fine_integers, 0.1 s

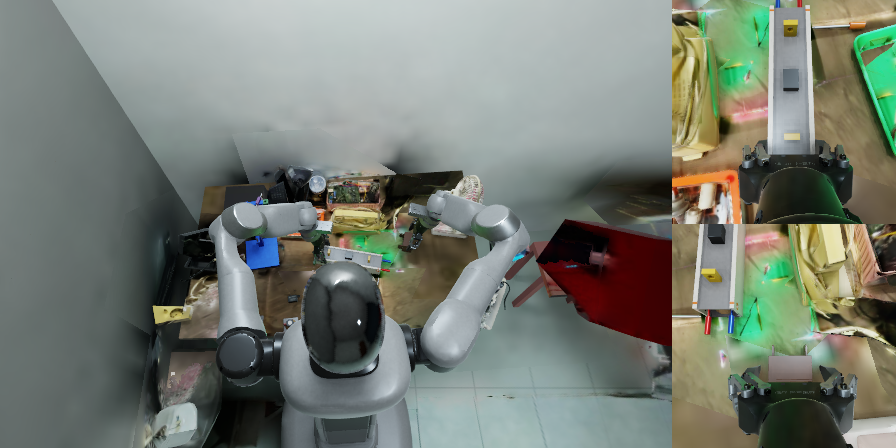R 538 -298 45, 8 25 -97, 97 -26 1, 90. L 501 32 26, -7 -26 -96, -97 25 0, 65. Camera -193 9 1502, 49 -1 -87, -6 -100 -2
53782,-29751,4463,-23563,-18076,-3210,8981,50052,3151,2586,17809,-23095,2364,6502

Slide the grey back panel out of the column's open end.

53128,-27820,8075,-23154,-17886,-3533,8958,50052,3151,2586,17793,-23087,2354,2351
